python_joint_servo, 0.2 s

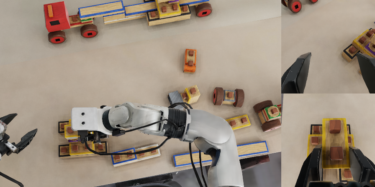R joints -86 -22 63 7 62 48 19, 262 142 100, 1 69 -72, 100 0 2, 31. L joints -48 107 -77 9 -86 -16 -48, 287 281 120, 65 -56 -51, -65 -76 0, 61. Camera 70 17 929, 31 -3 -95, -10 -100 0
right.servo_j([-1.505, -0.378, 1.103, 0.114, 1.077, 0.833, 0.335])
right.gripper.move(0.031)
left.servo_j([-0.835, 1.860, -1.348, 0.151, -1.505, -0.281, -0.840])
left.gripper.move(0.061)

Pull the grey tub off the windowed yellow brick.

right.servo_j([-1.495, -0.375, 1.106, 0.110, 1.074, 0.829, 0.331])
right.gripper.move(0.000)
left.gripper.move(0.062)
